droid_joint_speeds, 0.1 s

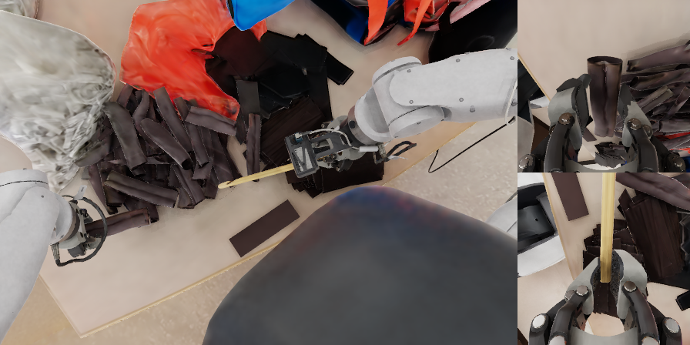R joints -112 12 98 -132 -17 -16 40, 292 -221 149, 17 41 -90, 93 -38 1, 11. L joints -17 -58 32 -81 -141 56 33, 467 200 123, 0 0 -100, 92 -39 0, 28. Camera 184 15 989, 18 -15 -97, -64 -77 0

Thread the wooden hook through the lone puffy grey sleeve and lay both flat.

[-0.71, 0.79, 0.55, 0.10, 0.40, 0.60, -0.37, 1.00, -0.31, -0.17, 0.54, 0.00, -0.03, -0.23, -0.50, 1.00]
